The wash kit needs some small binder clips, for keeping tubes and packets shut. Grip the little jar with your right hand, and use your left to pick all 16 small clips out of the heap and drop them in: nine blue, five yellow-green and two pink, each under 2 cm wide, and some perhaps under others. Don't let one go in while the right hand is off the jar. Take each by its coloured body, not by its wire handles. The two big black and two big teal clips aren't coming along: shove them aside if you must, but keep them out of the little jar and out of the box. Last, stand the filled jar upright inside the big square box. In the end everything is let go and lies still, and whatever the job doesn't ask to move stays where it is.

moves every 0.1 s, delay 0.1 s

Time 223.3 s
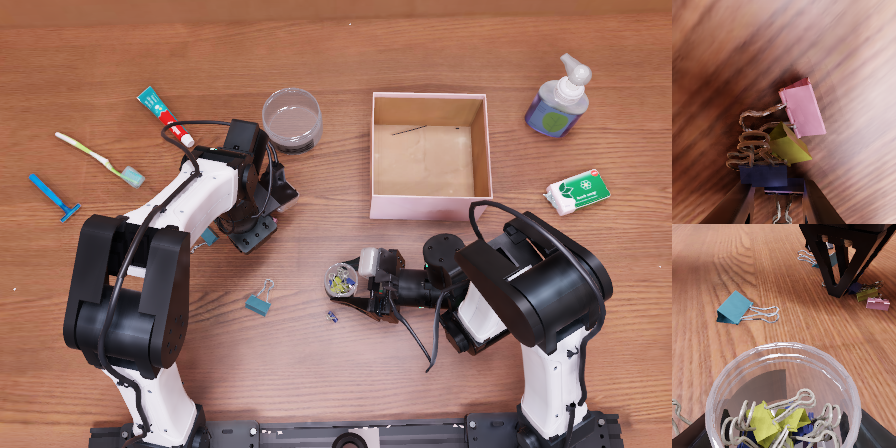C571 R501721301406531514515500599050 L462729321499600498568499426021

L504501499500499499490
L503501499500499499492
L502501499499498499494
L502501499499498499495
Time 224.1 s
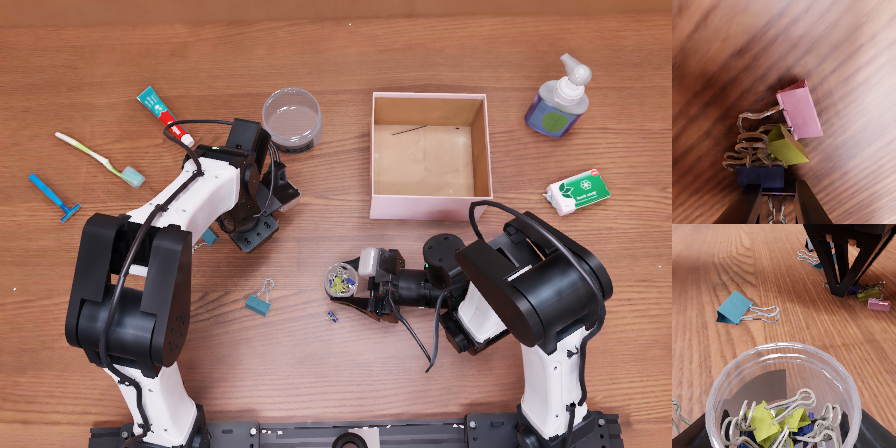C571 R501721301406531514515500599050 L463729323499600497568499426016

L505468507
L507463500503499498500
L510459496504499498500
L510461494506498498500
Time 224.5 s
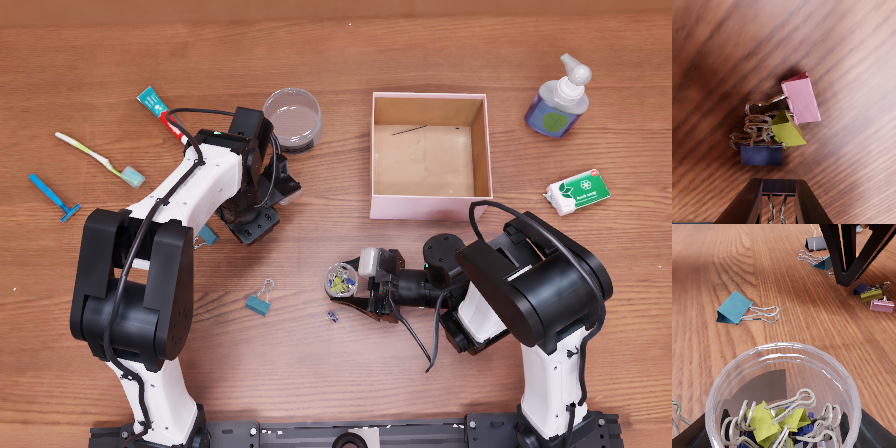C571 R501721301406531514515500599050 L464723320498600492567496426016

L509464497508498497500
L505472499507498497500
L503479497504498498500
L502484496503498498500
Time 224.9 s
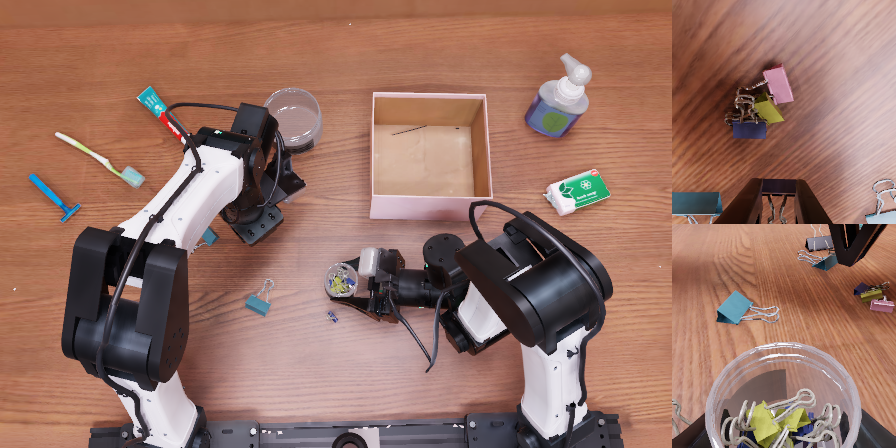C571 R501721301406531514515500599050 L465719321499600496567498426016

L502485497503498498500
L502484498503499498500
L502484498503499498500
L502486498503499498500
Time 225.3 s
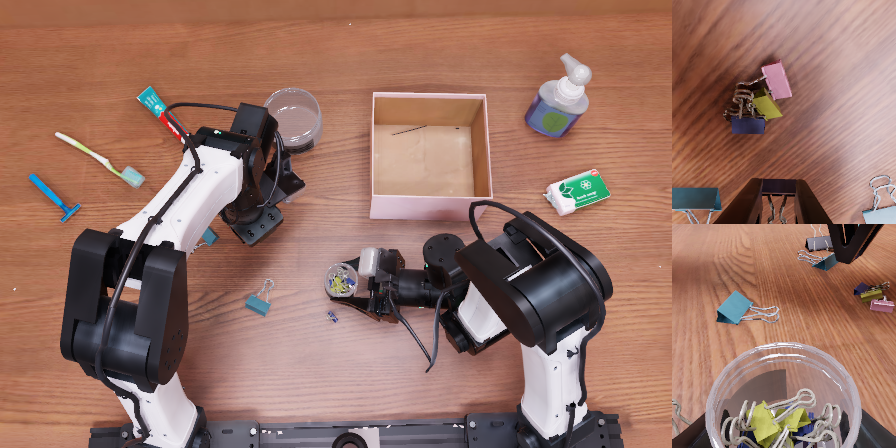C571 R501721301406531514515500599050 L465717320499600497568498427016

L503492499
L502498498
L501501497
L500501497
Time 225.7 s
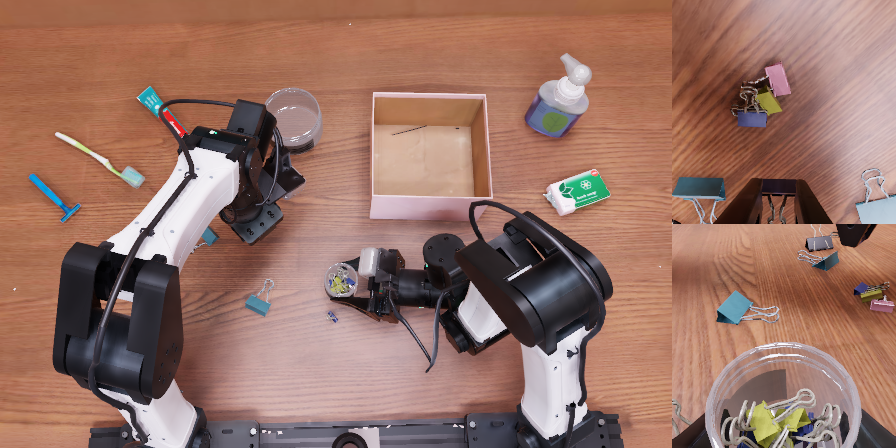C571 R501721301406531514515500599050 L466715320501600499568499427016

L500501499
hold
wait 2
L508497495499490496500
L516494490498480492500
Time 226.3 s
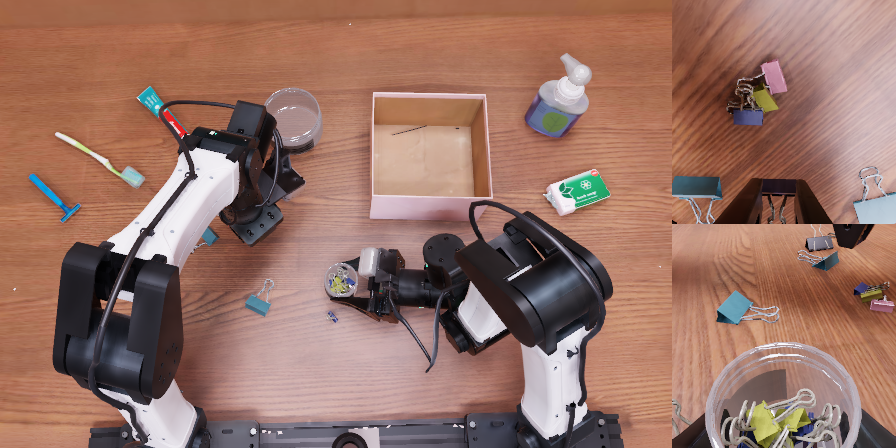C571 R501721301406531514515500599050 L467715320501600498570498428016

L530489481496468488500
L541485476494460484500
L550485470491453482500
L554486467487448481500
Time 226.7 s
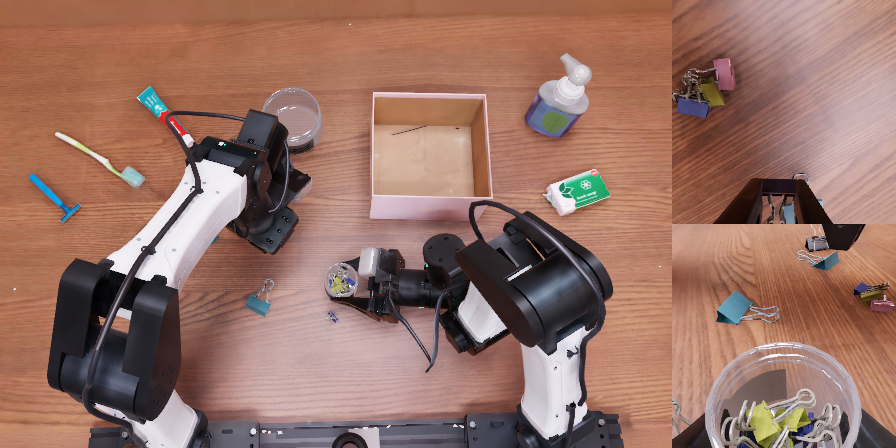C571 R501721301406531514515500599050 L480711309517598496590482460016

L555490469484447482500
L554493473482447482500
L545499479481452484500
L536502484479457486500
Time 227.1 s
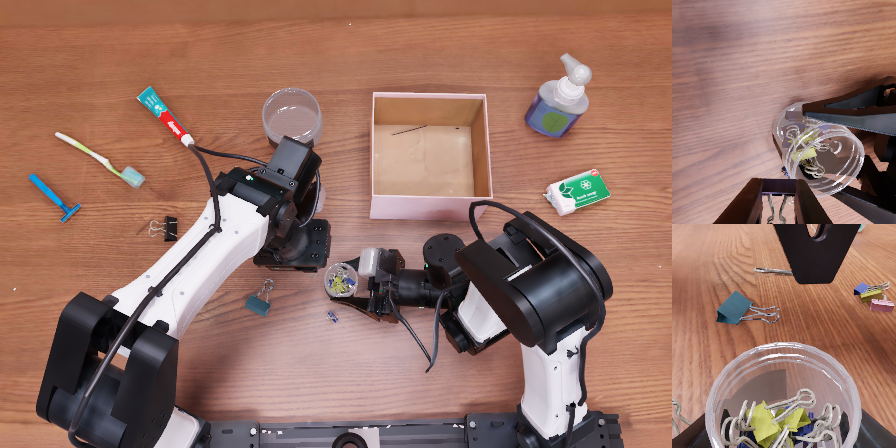C571 R501721301406531514515500599050 L496710300535594495594465503016

L522505491484471491500
L511507496490482495500
L505506499495491498500
L502505500497495499500
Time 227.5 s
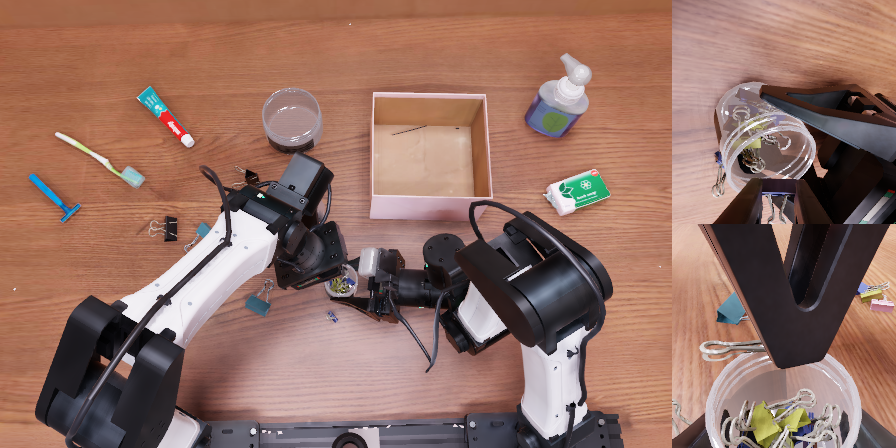C571 R501721301406531514515500599050 L502711297543590493587461530016

L502503502
L502503502
L501503502
L501503502
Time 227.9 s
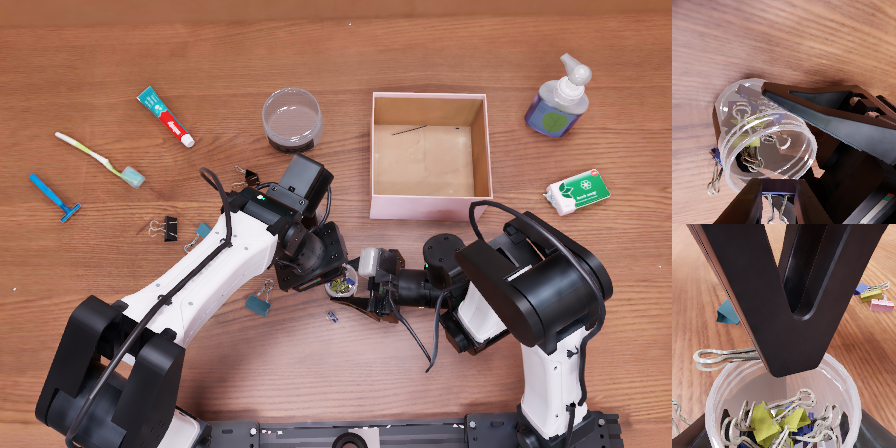C571 R501721301406531514515500599050 L502711297543590494586460531016

L501503501
L500503501
L500503500
L500503500
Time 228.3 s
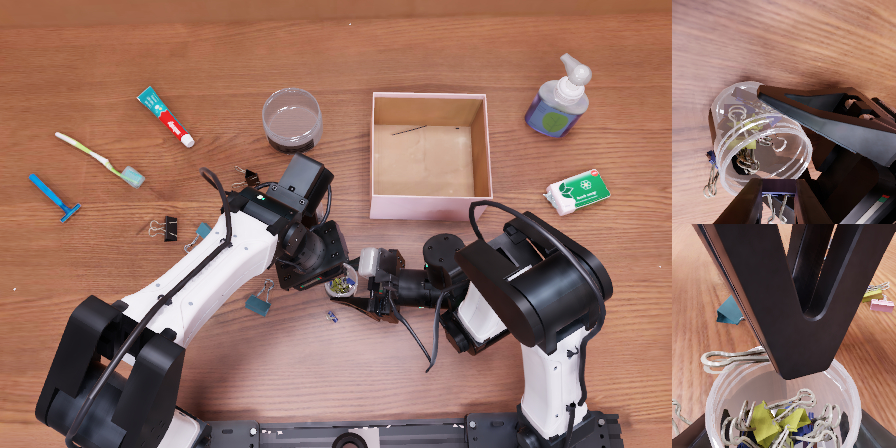C571 R501721301406531514515500599050 L503712297544590494586460532016

L500503500
L500502500
hold
hold
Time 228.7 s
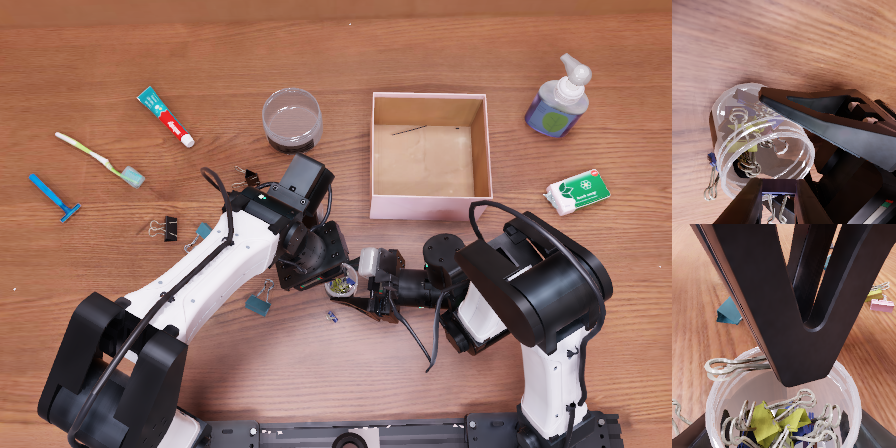C571 R501721301406531514515500599050 L503712297544590493586460532016

hold
L500500500500501500514
L500500500500501500512
L500500500501501500506
hold
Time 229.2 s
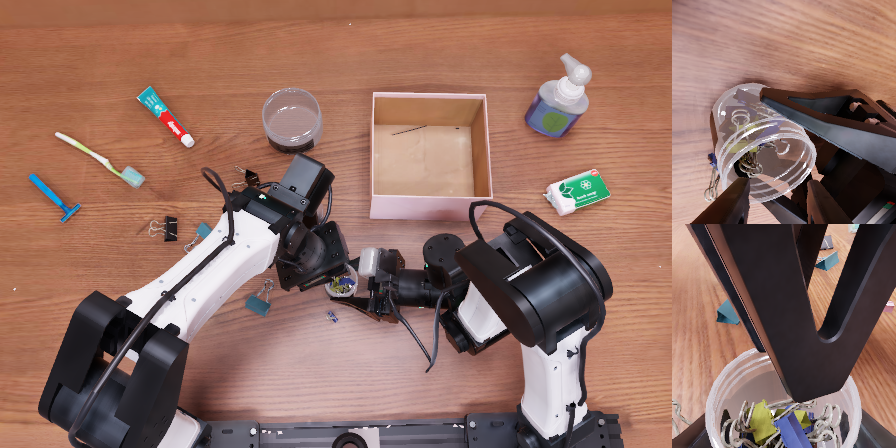C571 R501721301406531514515500599050 L503712297543590493586461532028

hold
hold
L487494509507513505500
L474488518513526509500
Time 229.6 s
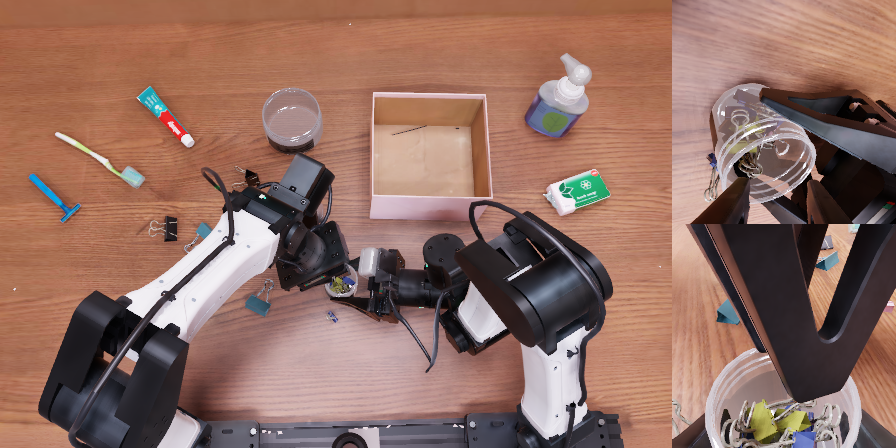C571 R501721301406531514515500599050 L502712296543590492587461530028

L455482537520542514500
L440478555526553516500
L430482562526562518500
L425486561523568521500
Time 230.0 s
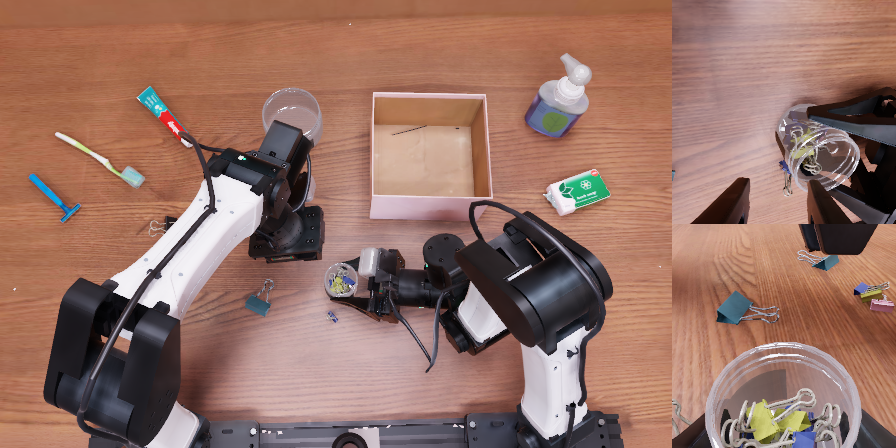C571 R501721301406531514515500599050 L485707309526596492595473486028

L433493552517566521500
L441498543513562521500
L462514527508544515500
L477529515504527510500
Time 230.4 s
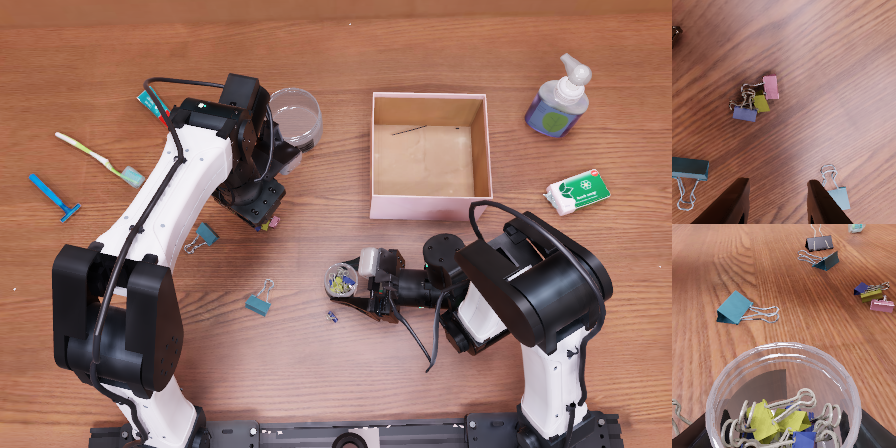C571 R501721301406531514515500599050 L467707324506600497574494433028

L487531506502514506500
L489529498498507505500
L491515498499503503500
L492506501
